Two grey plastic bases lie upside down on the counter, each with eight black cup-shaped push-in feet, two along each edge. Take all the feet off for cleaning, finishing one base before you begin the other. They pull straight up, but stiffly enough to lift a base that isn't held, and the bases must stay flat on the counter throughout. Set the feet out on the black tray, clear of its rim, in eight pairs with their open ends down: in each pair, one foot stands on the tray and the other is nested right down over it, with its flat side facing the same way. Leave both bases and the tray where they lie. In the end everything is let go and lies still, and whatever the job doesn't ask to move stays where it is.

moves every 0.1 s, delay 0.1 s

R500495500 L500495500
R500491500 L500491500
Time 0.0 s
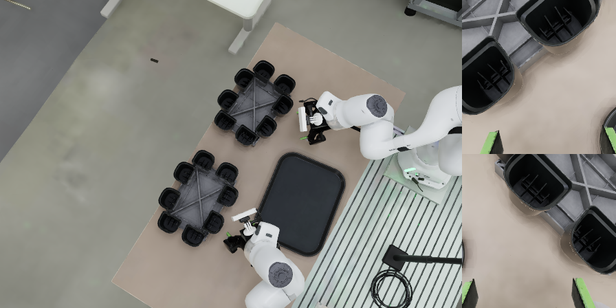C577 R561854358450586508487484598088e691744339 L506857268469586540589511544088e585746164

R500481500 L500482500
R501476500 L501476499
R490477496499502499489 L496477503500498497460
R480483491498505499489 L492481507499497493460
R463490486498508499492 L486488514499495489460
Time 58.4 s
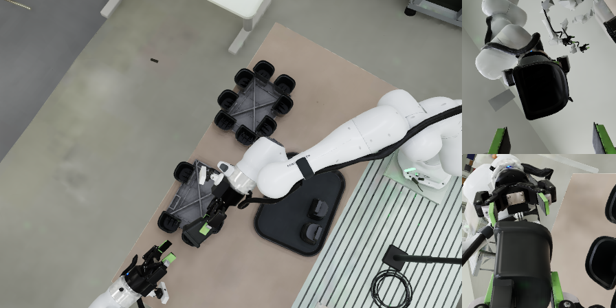C577 R479820265439536429494586550046e626773336 L455824252574489566468581550076e509796174

R544502517496511483490 L501509509492508518500
R546503517496513481490 L504509511491508519500
R548504518497515480490 L507510511490508521500
R548505518497515479490 L508510512490507522500
R548507517497516478490 L511511513490507523500
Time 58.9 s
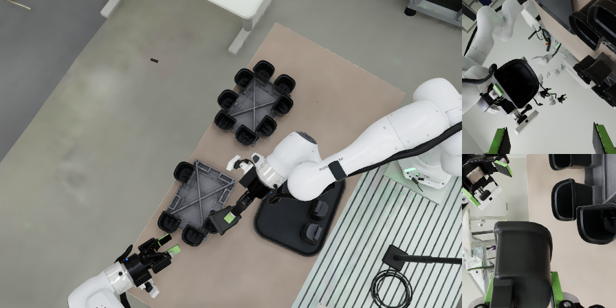C577 R500820274439551440533586539046e645756336 L458828257581524554449574544076e510798182

R548508517498516477490 L514511513490507523500
R548508516498517477490 L516513513489507524500
R547508516498518477490 L516513512490506524500
R530507511500511486490 L510508506494503514500
R530507510500512485490 L511510505495503514500
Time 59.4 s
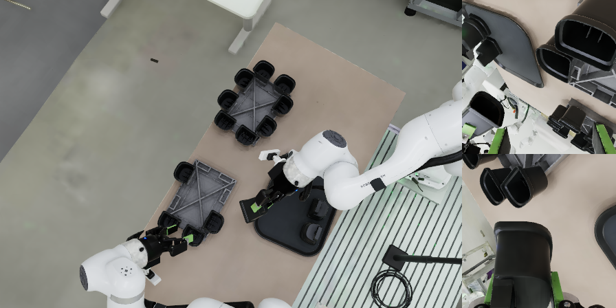C577 R523823281446570453571567520046e665747334 L465832264568564536427556540076e525779191

R535510511498516480490 L510515505493504519500
R546512515500519476490 L519513511491506525500
R545508514501519478490 L525508512491506524500
R538512512501518479490 L517515504493504522500
R535513511501517480490 L515517504494503521500
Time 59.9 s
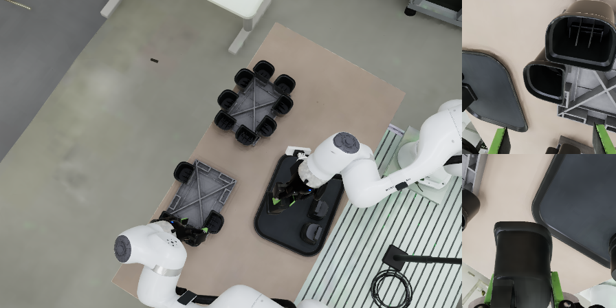C577 R541828287463586466593537493046e677745335 L473838268544588520415533542076e544762192

R532511509501515482490 L518512505495503520500
R531509509501514483490 L518509503495503519500
R527509507501513485490 L514509501496502516500
R523508506501512486490 L513509501497502514500
R517507504501509489490 L510506500498502511500
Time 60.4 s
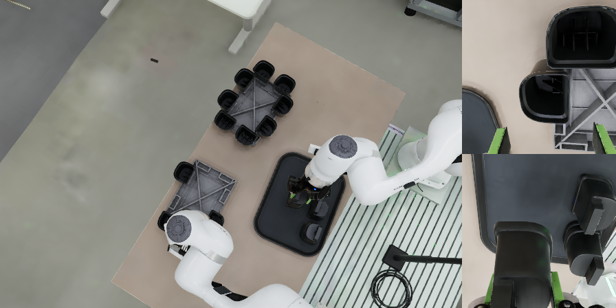C577 R556834291483595474594508468046e681744334 L482843271514599509412509546076e560752187

R513505503501506492490 L508505499499501509500
R506503502501503496490 L503502499500500505500
R503502501
L498500499
L498499499
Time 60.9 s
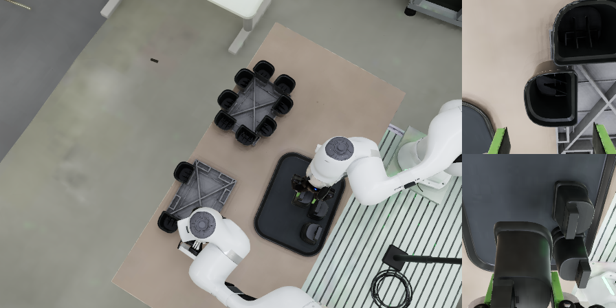C577 R561836292490597476592499461046e681744334 L485845271504600507412500548076e565750184

L498499500
hold
hold
hold
hold
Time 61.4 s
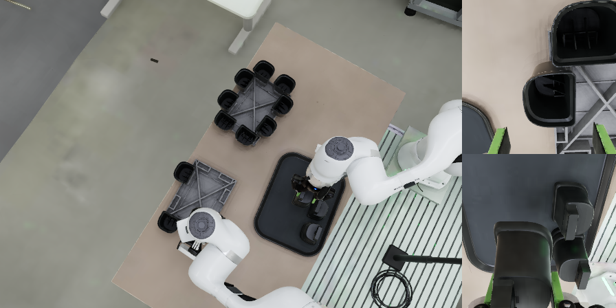C577 R561836292491597476592499461046e682744334 L484845271504600507412500548076e565750184

R511501495
R523501490
R535503485
R538504485
R533511486501500501490
R528514488
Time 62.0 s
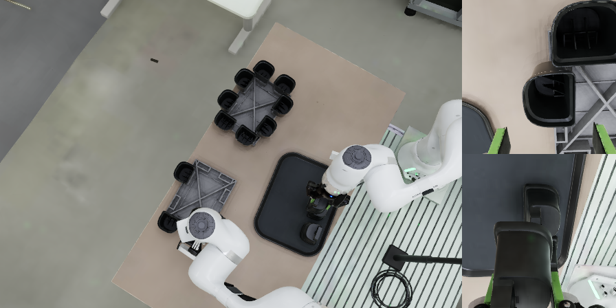C577 R574838286491597477592499461046e691744333 L484845271504600507412500547076e565750184

R515520492
R505524498
R498525501
R498524499
R499520499
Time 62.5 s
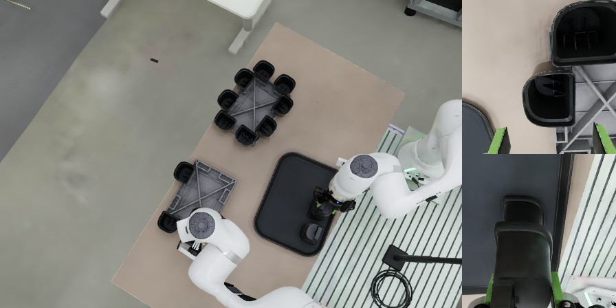C577 R580849284491597478592500461046e693744332 L484845271504600507412500547076e565750184

R500518499
R500516499
R499516499
R499514499
R499513499
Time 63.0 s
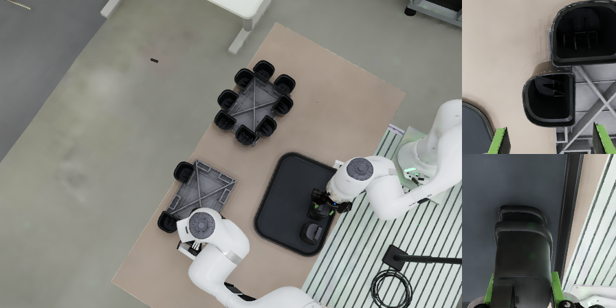C577 R580858284491597478592500461046e688744332 L484845271504600507412500547076e565750184

R500510499
R500509499
R500505499
R500502499
hold
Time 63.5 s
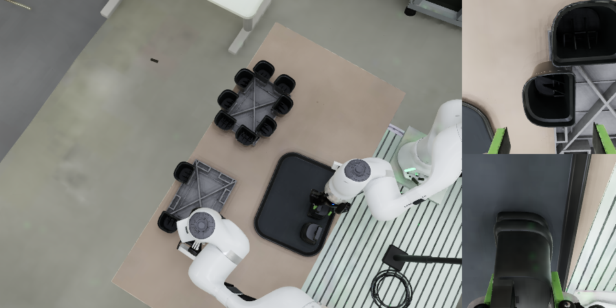C577 R580862284491597478592500461046e685744332 L484845271504600507412500547076e565750184

hold
R500499499500500500514 L500508500
R500499499500500500511 L501516501
R500496499500500500511 L501525502
R500493500 L501527503
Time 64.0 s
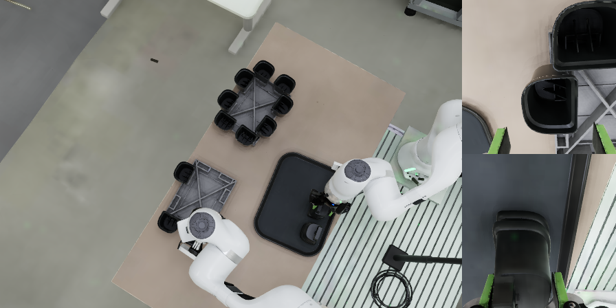C577 R580862284491597478592500461055e686744332 L485849271504600507412500547076e565751185

R501482500 L501525502
R501474501 L501523502
R501465501 L501517501
R501463501 L501513501
R488468504499497501460 L501507501
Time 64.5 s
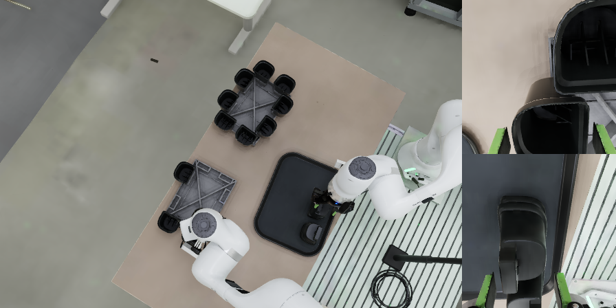C577 R580850283490597477592500461057e691744332 L485861272504600507412500547076e562752188

R476474507498493503460 L501504501
R459485511497488505460
R450489511497486507460
R441494510497484508465
R437498511498483509474
